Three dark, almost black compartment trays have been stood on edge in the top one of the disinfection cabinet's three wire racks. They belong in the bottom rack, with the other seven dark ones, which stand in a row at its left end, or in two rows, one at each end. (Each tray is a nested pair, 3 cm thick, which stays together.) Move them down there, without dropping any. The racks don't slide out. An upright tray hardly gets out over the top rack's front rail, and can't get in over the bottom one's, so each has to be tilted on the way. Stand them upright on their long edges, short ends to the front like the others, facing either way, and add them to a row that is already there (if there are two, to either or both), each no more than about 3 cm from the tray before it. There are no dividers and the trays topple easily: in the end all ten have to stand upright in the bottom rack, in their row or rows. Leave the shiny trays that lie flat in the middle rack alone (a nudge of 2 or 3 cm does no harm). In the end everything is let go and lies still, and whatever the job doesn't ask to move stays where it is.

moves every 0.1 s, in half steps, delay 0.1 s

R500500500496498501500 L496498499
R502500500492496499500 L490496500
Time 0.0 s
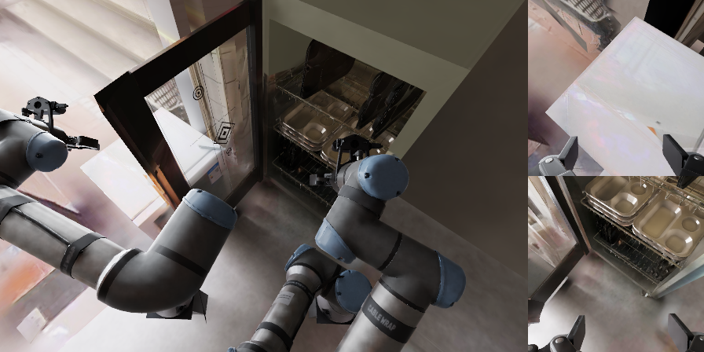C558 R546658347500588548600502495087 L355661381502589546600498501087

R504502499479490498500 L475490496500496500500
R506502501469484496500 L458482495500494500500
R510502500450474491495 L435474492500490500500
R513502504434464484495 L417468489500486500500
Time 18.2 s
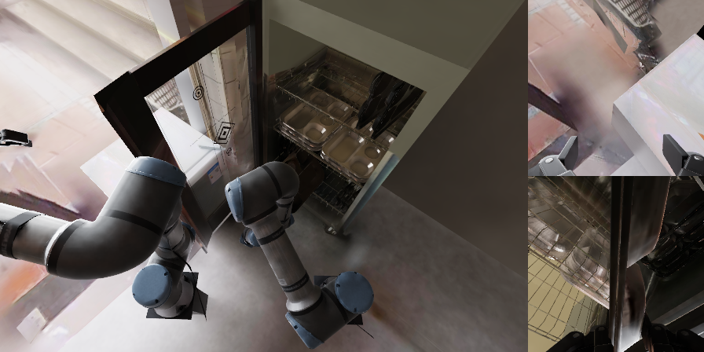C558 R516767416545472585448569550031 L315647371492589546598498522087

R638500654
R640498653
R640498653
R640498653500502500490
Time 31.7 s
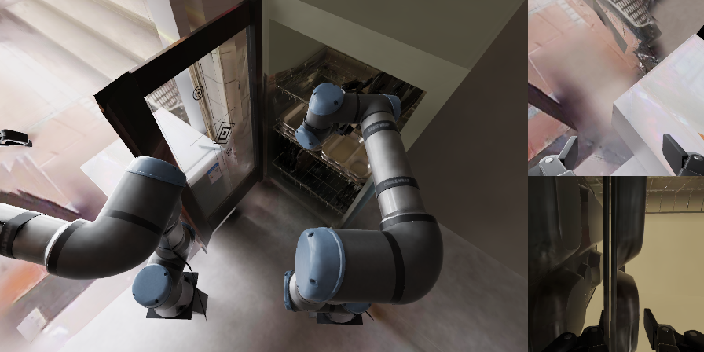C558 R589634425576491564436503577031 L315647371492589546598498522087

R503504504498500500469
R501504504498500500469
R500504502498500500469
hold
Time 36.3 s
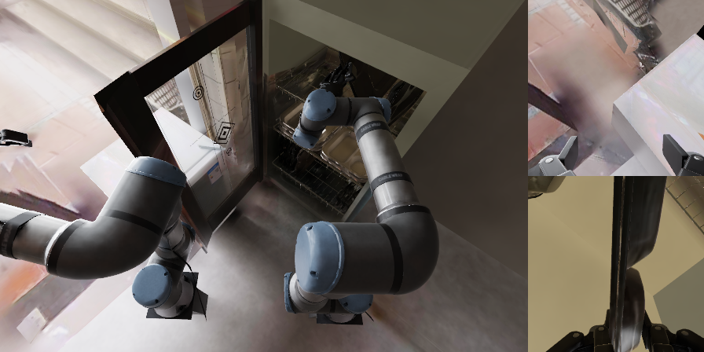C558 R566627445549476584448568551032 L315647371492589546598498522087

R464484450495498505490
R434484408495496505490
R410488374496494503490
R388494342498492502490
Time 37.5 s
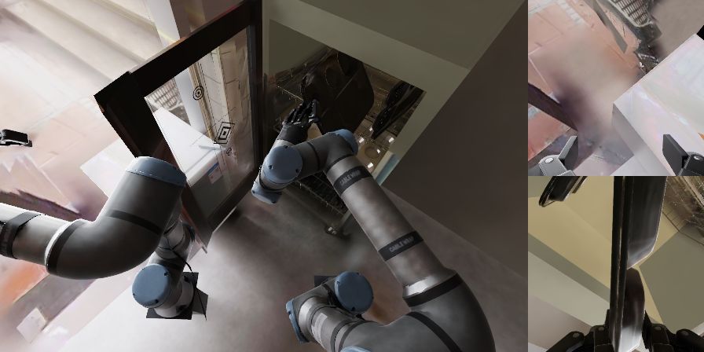C558 R528624393542478588443569544032 L315647371492589546598498522087

R371520318500488502490
R390562343500488502490
R408600366500488502490
R434650404498492500490
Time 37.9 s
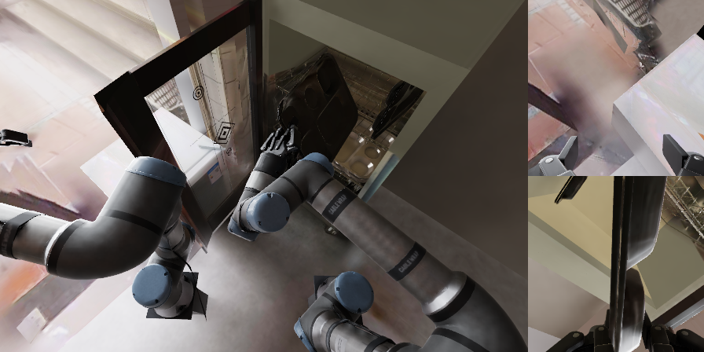C558 R513628373538478590440568542032 L315647371492589546598498522087

R452686436
R467716465
R475736486498502498490
R482746501
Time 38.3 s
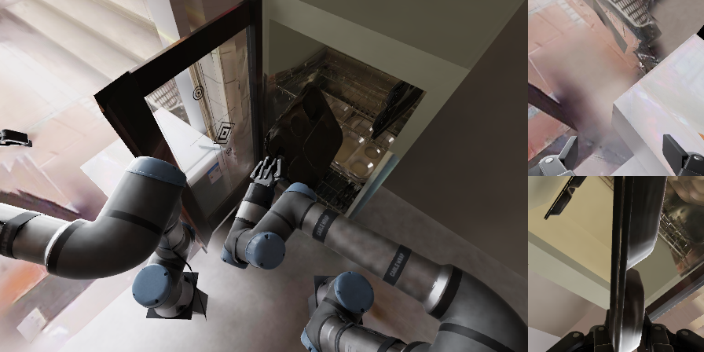C558 R507651366536479591439569540032 L315647371492589546598498522087

R485752509500506498490
R488754512500508498490
R488756512500508498490
R490756514500508498490
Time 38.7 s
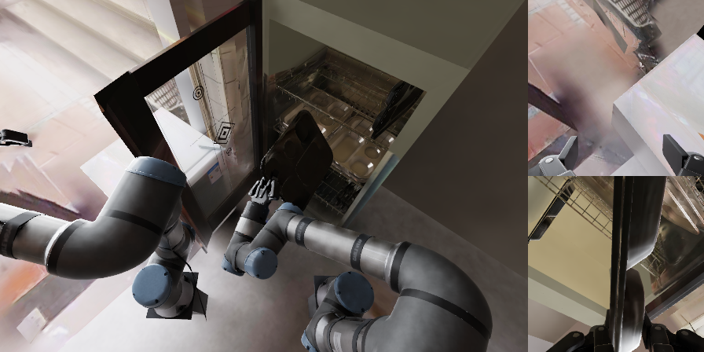C558 R504681368539479590441569542032 L315647371492589546598498522087

R490754514500508498490
R493748518500508500490
R494742521500508500490
R496734525500508500490
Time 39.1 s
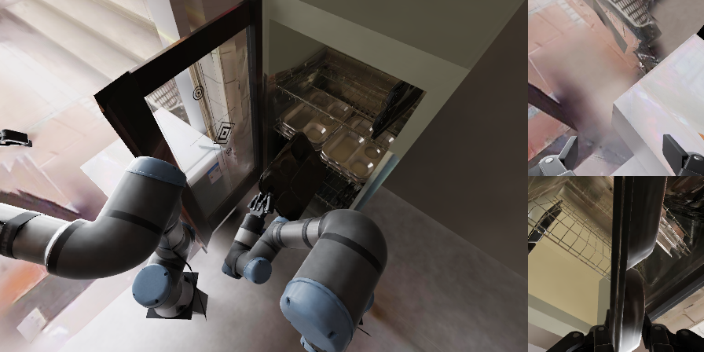C558 R502711370541479589443569544032 L315647371492589546598498522087

R497728529498510500490
R498724531500510500490
R498722533500510500490
R498712533500510500490
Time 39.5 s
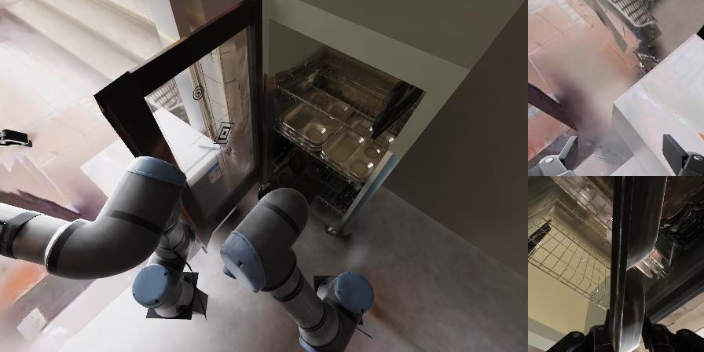C558 R501738374545479587444569546032 L315647371492589546598498522087

R498704531500510500490
R500666524500508500490
R502630520
R502584512
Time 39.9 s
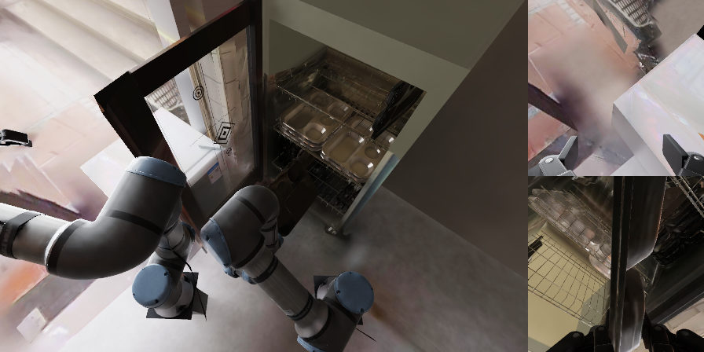C558 R500761378548479585446569548032 L315647371492589546598498522087

R501550508
R503526504
R502512502
R502506500
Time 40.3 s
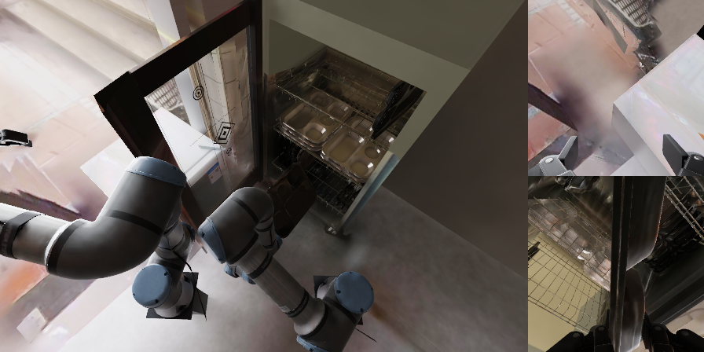C558 R500767379548479585446569548032 L315647371492589546598498522087

hold
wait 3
R508500509
R513500518
R533500545500502500490
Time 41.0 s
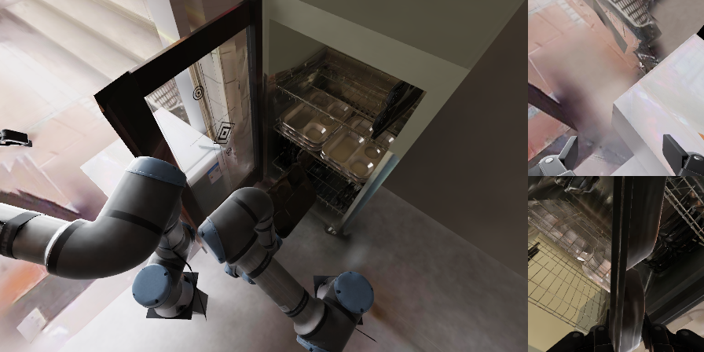C558 R501768379549479585446570548032 L315647371492589546598498522087

R550496570500504500490
R571496597
R586496616500506500490
R601496632
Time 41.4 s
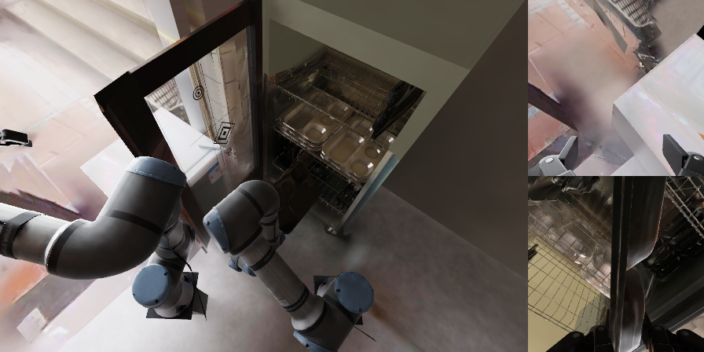C558 R507768388550479584448570549032 L315647371492589546598498522087

R613498640
R624498646
R631498651500504502490
R636498652
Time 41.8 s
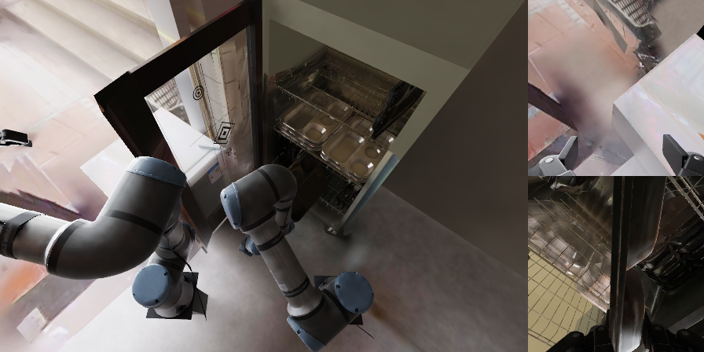C558 R521768404551479583449570550032 L315647371492589546598498522087

R638498654
R640496653
R640496655
R640496655
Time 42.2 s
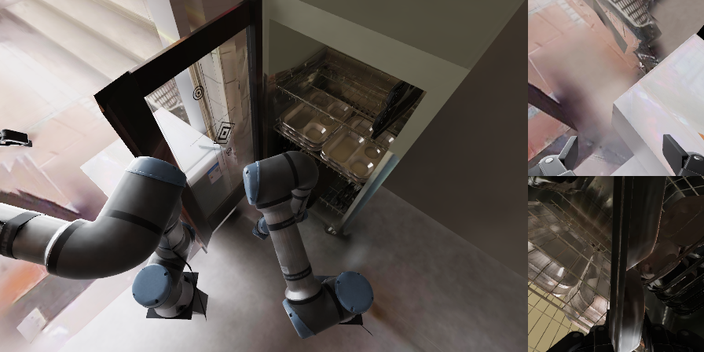C558 R539768425552479583449570550031 L315647371492589546598498522087

R640496655
R630498645503502504490
R623500636505502507490
R595508609515502518490
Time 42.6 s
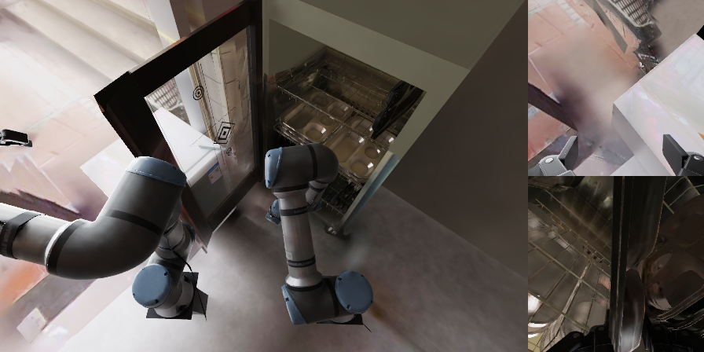C558 R553767441553479582448569551031 L315647371492589546598498522087

R570516583525502526490
R543524555535502536490
R523528536541500545490
R514528520546500551490
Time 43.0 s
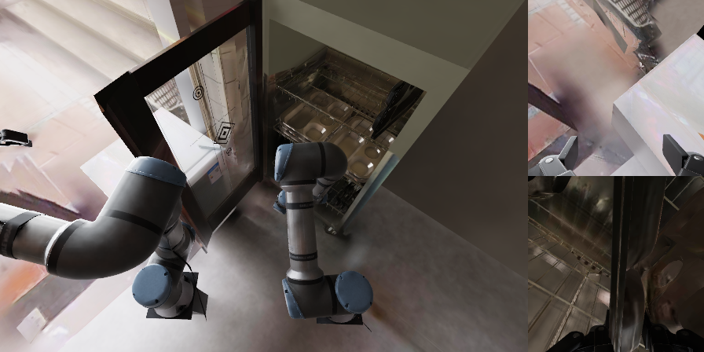C558 R561770450556476579442557558031 L315647371492589546598498522087

R506526511551500554490
R503524504553498555490
R504522499555498557490
R504522497553498557490
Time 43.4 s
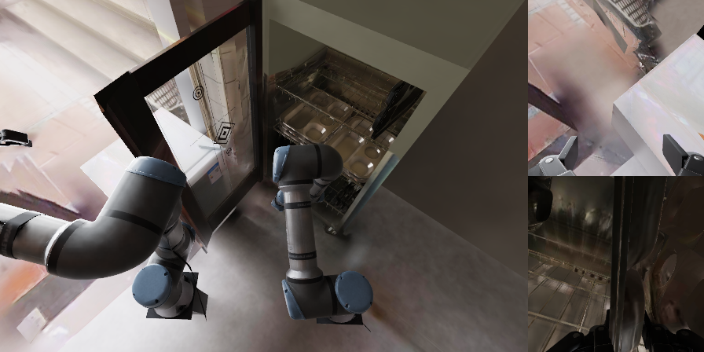C558 R562773452561474574432529567031 L315647371492589546598498522087

R505522495553498557490
R503524495546496549490
R501524496538496542490
R499524496526496530490
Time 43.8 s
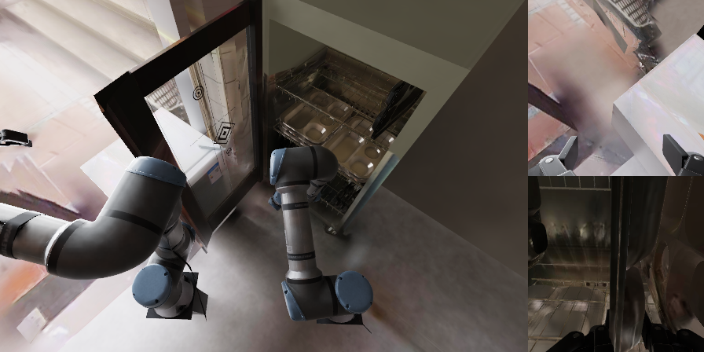C558 R563776451567473569428497569031 L315647371492589546598498522087

R500524498518496521490
R498522498511496514490
R498518498506498509490
R498512498503498506490
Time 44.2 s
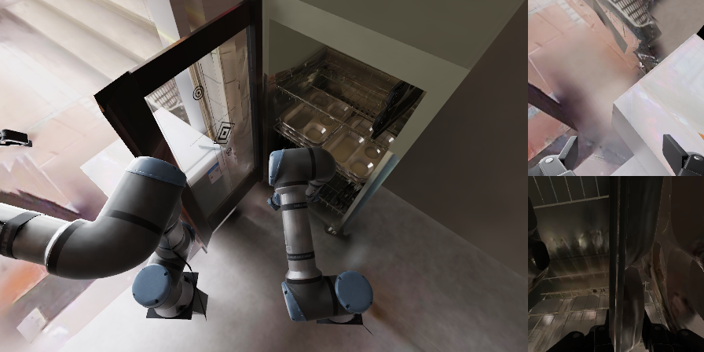C558 R563778451568474569427488568031 L315647371492589546598498522087

R498508498
R500504500
hold
hold
